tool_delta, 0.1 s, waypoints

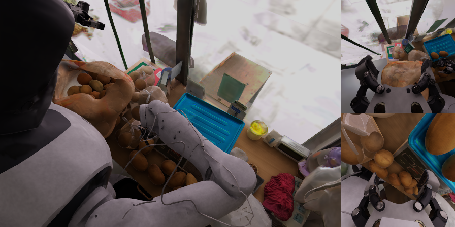R -56 820 391, -2 99 16, 99 0 12, 107. L -287 469 731, 66 57 49, 61 -1 -80, 120. Camera 958, 0 85 53, 100 0 0

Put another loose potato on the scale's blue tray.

R490471516503497504501
